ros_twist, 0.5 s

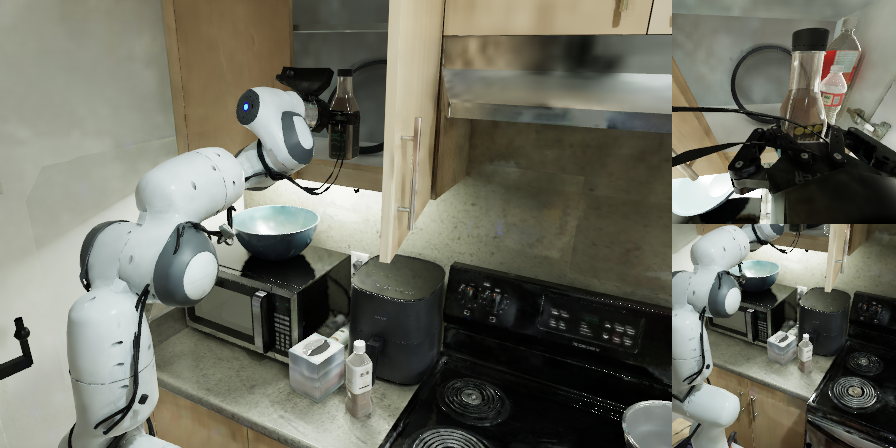R 754 11 776, 98 -13 -18, -14 -99 1, 68. Camera -381 -558 965, 83 44 -35, 46 -89 0

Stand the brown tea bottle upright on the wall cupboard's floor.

twist: {linear: {x: 0.097, y: -0.016, z: -0.011}, angular: {x: 0.01, y: -0.01, z: -0.01}}
gripper: {position: 0.028}
